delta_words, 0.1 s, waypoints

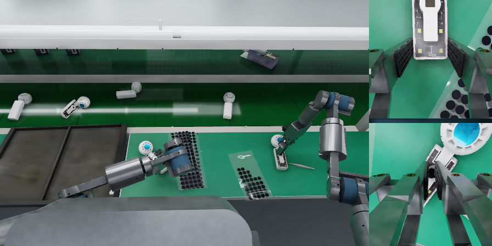R 461 892 620, -5 100 8, 87 0 49, 9. L -81 921 543, -16 93 32, 76 -9 64, 45. Camera 940, 1 75 66, 100 -2 0

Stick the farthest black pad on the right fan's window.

R right 0 cw 1 close 4 L up 1 tipaway 0 close 12
